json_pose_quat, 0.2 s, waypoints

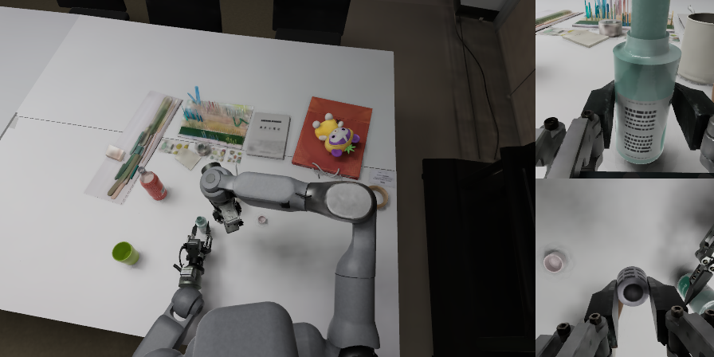R 447 70 163, 0 0 -100, -35 94 0, 26. L 486 187 72, 98 -12 -18, -12 -99 0, 41. Camera 47 -42 1238, 46 -3 -89, -9 -100 -2
{"right": {"position": [0.447, 0.070, 0.163], "rotation": [0.001, -0.180, 0.984, 0.002], "gripper": 0.026}, "left": {"position": [0.486, 0.187, 0.072], "rotation": [0.038, 0.767, -0.047, 0.639], "gripper": 0.041}}

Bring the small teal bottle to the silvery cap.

{"right": {"position": [0.447, 0.082, 0.181], "rotation": [0.004, -0.205, 0.979, 0.005], "gripper": 0.015}, "left": {"position": [0.474, 0.153, 0.071], "rotation": [0.074, 0.764, -0.090, 0.635], "gripper": 0.028}}
